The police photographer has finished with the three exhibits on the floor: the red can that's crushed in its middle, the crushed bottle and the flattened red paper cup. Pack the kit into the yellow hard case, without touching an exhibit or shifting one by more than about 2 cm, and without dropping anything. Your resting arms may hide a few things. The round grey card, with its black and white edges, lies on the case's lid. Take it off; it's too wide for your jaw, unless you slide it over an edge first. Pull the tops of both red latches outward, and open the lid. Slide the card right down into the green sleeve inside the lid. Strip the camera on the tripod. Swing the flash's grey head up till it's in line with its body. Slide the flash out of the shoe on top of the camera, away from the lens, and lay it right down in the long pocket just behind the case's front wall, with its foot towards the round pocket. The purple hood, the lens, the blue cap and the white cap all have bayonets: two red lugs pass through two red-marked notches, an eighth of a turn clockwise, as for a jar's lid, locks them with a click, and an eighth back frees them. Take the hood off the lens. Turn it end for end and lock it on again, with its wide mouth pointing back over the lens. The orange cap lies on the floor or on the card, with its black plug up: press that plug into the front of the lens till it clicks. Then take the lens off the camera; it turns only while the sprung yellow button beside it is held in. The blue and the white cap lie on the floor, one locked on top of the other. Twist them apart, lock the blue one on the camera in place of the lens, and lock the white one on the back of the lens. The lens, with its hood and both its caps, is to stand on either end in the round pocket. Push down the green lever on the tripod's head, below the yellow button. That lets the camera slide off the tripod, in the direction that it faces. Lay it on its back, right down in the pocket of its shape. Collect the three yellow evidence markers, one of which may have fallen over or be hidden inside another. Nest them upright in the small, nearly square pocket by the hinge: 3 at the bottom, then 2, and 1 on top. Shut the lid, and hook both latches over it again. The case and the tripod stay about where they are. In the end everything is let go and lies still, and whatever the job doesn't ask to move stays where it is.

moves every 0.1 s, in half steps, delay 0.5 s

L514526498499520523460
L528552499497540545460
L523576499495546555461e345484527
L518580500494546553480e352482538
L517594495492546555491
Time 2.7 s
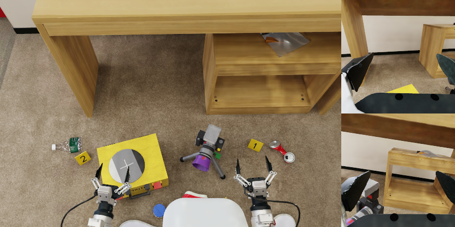C562 R568766349494494600599486505098e576765185 L445774344514504599599503486099e451762182

L514598498497546554500
L514600498495546552500
L517602498495546552500
L520592498495546552500
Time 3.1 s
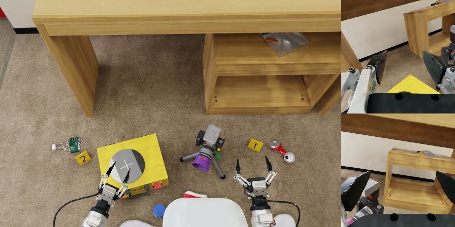C562 R568766349494494600599486505098e576765185 L451786343541516590583534456053e432762187

L523586499495546552500
L528572499495546552500
L531568496495546552500
L534558499495546552500
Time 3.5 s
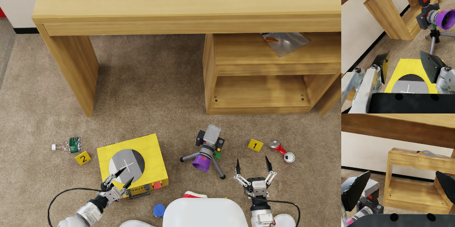C562 R568766349494494600599486505098e576765185 L455806342557538572545559433051e412761199

L538554498495548552500
L541548498497550554500
L544548496497550554500
L546540497495548552500
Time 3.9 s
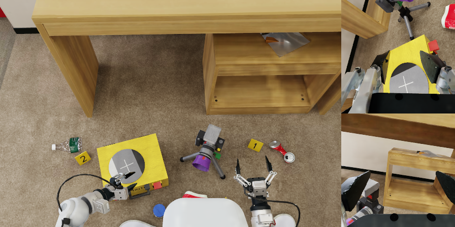C562 R568766349494494600599486505098e576765185 L460824342557566549491564423051e396760220

L547536499496546549500
L551534500496548549500
L552536499495552552500
L551534500495550552500e562536637
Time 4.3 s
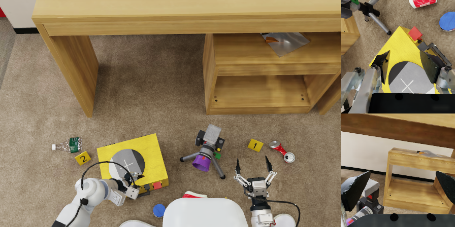C562 R568766349494494600599486505098e576765185 L466835341539587529443547433051e392764242

L550534499495548552500e533466685
L527522500497530532500
L501512499498514515500e502474557
L495506497
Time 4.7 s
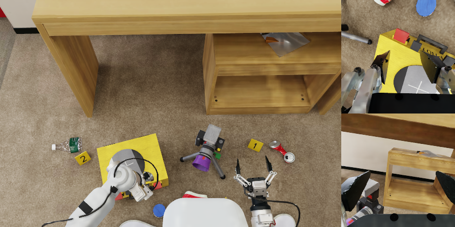C562 R568766349494494600599486505098e576765185 L472841341514597518414521453051e398771263

hold
hold
hold
L498530507493498498500
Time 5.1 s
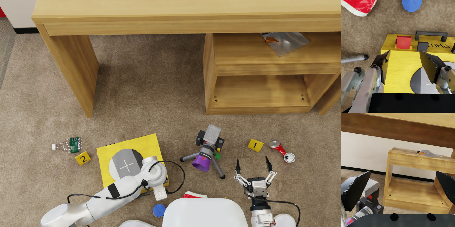C562 R568766349494494600599486505098e576765185 L479845341496599515404500473051e404771285

L498554510486498496500
L496560511483498496500e507488532
L498548510486498496500e503480537
L494536511492500499500
L496530504
L503526500e500486518
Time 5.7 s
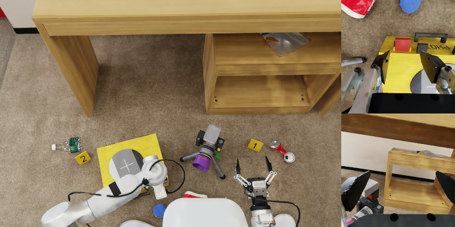C562 R568766349494494600599486505098e576765185 L479851342497599510404500472051e404770287

L503522500e496480522
L496518501499500501500
L496516501
L501516501
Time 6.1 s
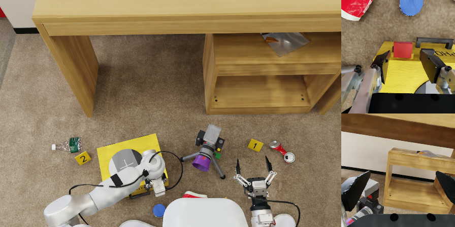C562 R568766349494494600599486505098e576765185 L478858343499600503404500472051e405768292

L503516500e500488516
L503514497e499482520
L497506500499500501490
L499502501499500499490
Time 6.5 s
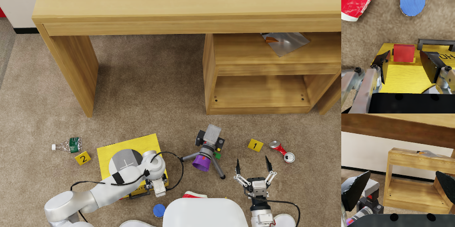C562 R568766349494494600599486505098e576765185 L478862343499600502404499472051e405766295

L500502503500500500493
hold
hold
hold
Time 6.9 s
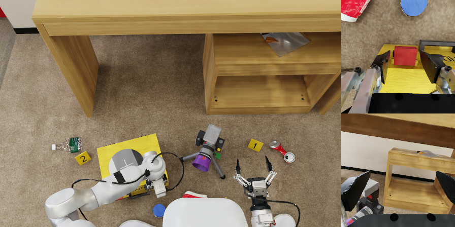C562 R568766349494494600599486505098e576765185 L478864343499600502404499472048e405765296

hold
hold
hold
hold
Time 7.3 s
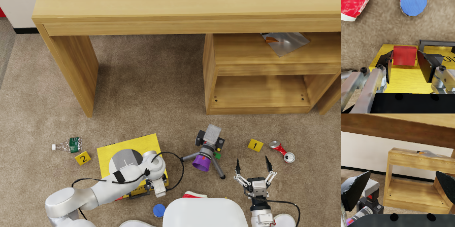C562 R568766349494494600599486505098e576765185 L478864343499600502404499472042e405765296

hold
L500500500500500500489
L500500500500500500489
L500500500500500500492
L499500499500500500495
L499500499500500500495
L500500500500500500495
L504504489500500500505
L507506478
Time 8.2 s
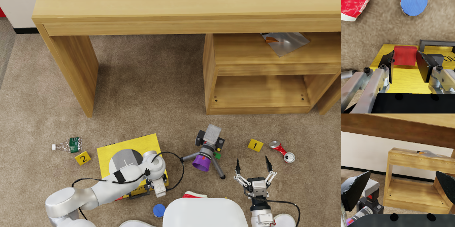C562 R568766349494494600599486505098e576765185 L479864343499600502404499472036e406765296

L508506469
L509508465
L509510468e494490505
L507512475e496486511
L506510476
L507508475
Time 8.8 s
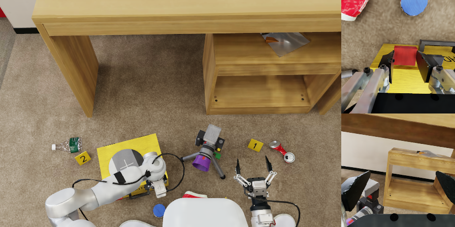C562 R568766349494494600599486505098e576765185 L479865342498600503404499471036e405765296

L509508474
L509510471
L509510471e497494503
L507508475e497492505
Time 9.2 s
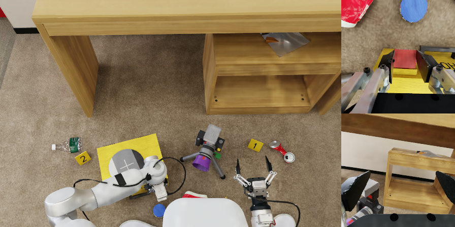C562 R568766349494494600599486505098e576765185 L480866339498600503404499471036e405764297

L505506482
L505508485
L500500500500500500500
hold
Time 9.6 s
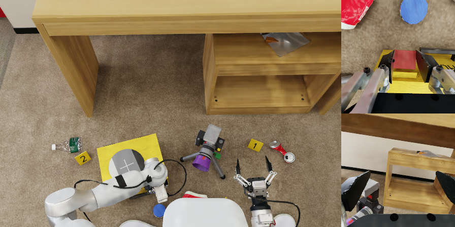C562 R568766349494494600599486505098e576765185 L480867338498600504404499471036e405764297

hold
hold
hold
hold
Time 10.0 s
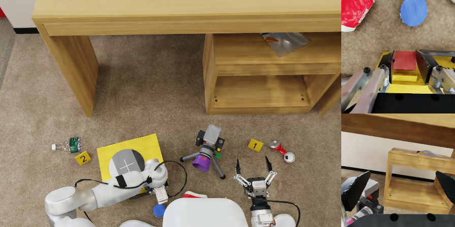C562 R568766349494494600599486505098e576765185 L480867337498600503404499471036e405763297

hold
hold
L501500499500500500515
L501500499500500500515
L500500500500500500512
L501500501
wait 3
L482462497
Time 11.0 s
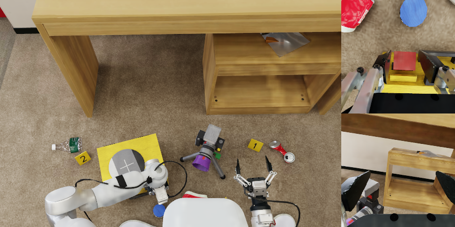C562 R568766349494494600599486505098e576765185 L480867337498600503404499471050e404762297

L461422495
L414440493
L380478486500502497500
L353504473
L356504473
L366504475499500499500
